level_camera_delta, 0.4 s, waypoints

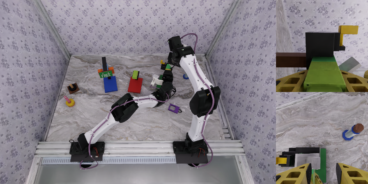R 233 725 641, 20 81 54, 94 0 -34, 30. L 192 803 627, 14 -4 99, -3 -100 -4, 31. Camera 957, -1 86 50, 100 1 0

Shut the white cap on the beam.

R495524504495497501500 L500500500500500500489
